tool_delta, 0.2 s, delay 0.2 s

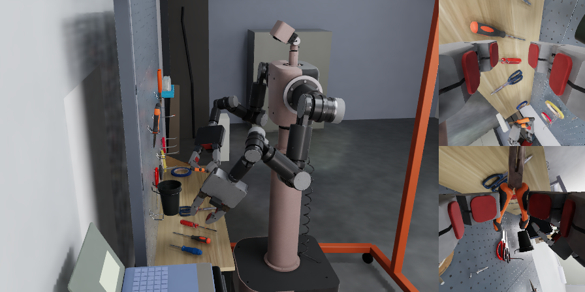R -83 806 1839, -17 61 -78, 89 -25 -39, 9. L -73 831 1465, -44 80 41, -85 -52 10, 53. Camera 958, 0 34 94, 100 0 0

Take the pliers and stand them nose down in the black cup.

R454539498471476466491 L449520497483484558513
